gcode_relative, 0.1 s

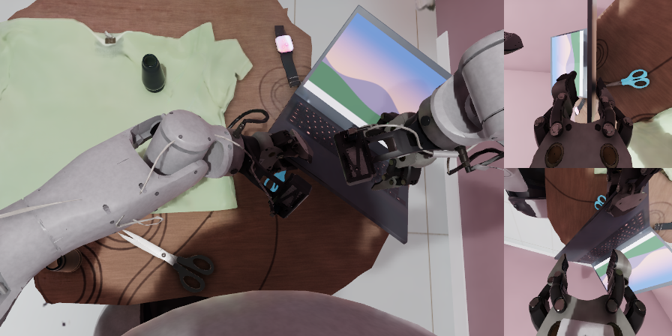R 245 -293 269, -12 20 -97, 99 0 -12, 75. L 292 -213 170, -7 -89 -45, -44 44 -78, 34. Camera 177 21 831, 16 -21 -96, -19 -96 18

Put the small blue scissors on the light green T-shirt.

T1 G91 G1 X0.0 Y0.0 Z0.0 A0.0 B0.0 C0.0 S75.2
T2 G91 G1 X0.0 Y0.0 Z0.0 A0.0 B0.1 C-0.1 S32.2
